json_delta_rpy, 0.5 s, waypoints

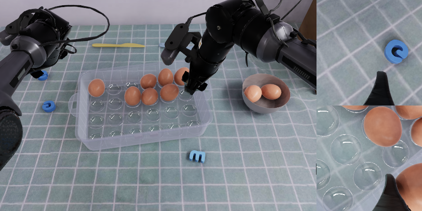R 473 -32 94, 30 15 -94, 86 -48 20, 48. L 553 362 72, 38 47 -80, 81 -59 4, 55. Camera 48 48 543, 61 1 -79, 0 -100 -2

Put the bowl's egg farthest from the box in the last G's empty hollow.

{"right": {"position": {"x": 9.5, "y": 16.6, "z": 8.7}, "rotation": {"roll": -2.0, "pitch": -4.0, "yaw": 6.7}, "grip": 0.43}, "left": {"rotation": {"roll": 0.0, "pitch": 0.0, "yaw": 0.1}}}
